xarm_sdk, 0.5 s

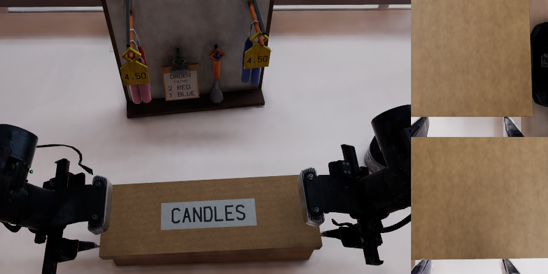R 287 -176 110, 11 46 -88, 99 5 15, 56. L 273 188 91, 15 -53 -84, -99 -6 -14, 57. Camera 4 -1 721, 58 2 -82, 2 -100 -1
right.set_servo_cartesian([286.8, -175.9, 109.6, 170.2, -26.9, 97.3])
right.set_gripper_position(529)
left.set_servo_cartesian([273.1, 188.1, 90.7, -170.4, -31.9, -91.8])
left.set_gripper_position(540)

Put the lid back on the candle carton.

right.set_servo_cartesian([288.2, -172.0, 105.4, 168.6, -29.3, 98.1])
right.set_gripper_position(533)
left.set_servo_cartesian([276.1, 183.4, 90.2, -168.2, -33.2, -93.5])
left.set_gripper_position(531)
